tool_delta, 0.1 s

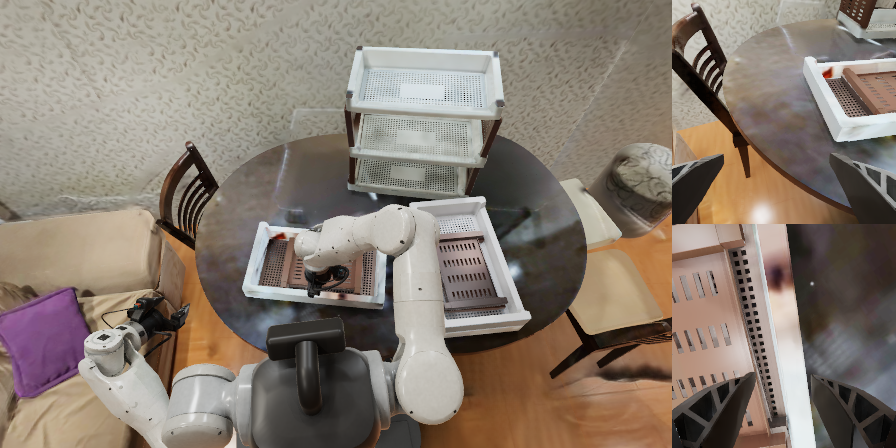R -85 1144 548, -3 100 2, -26 2 -96, 41. L -488 1058 453, 25 59 77, 96 -3 -30, 80. Camera 1256, -2 82 57, 100 2 0

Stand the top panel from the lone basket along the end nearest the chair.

R520477491503494527499
